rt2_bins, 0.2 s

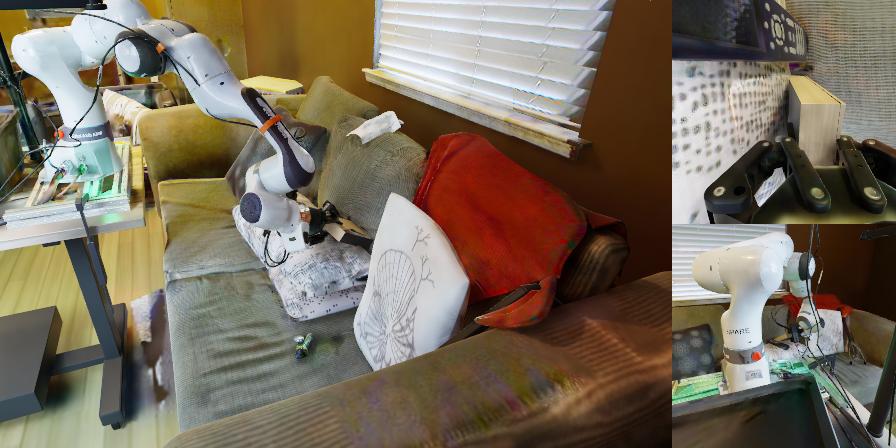R 611 -374 -199, 77 38 -52, 56 1 83, 34. Camera 194 -1394 424, 33 81 -48, 92 -38 0

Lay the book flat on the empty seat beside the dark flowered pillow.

0 120 125 145 119 122 134 255
